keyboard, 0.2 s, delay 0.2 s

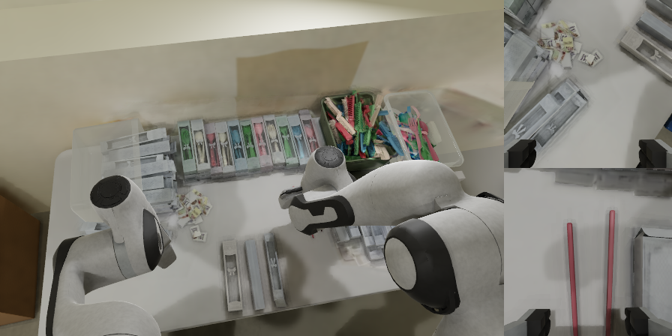R 199 1007 415, 0 100 0, 97 0 25, 57. L -232 849 252, 0 100 0, 68 0 -73, 77. Camera 1062, 2 88 47, 100 -2 0

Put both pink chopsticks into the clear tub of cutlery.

-
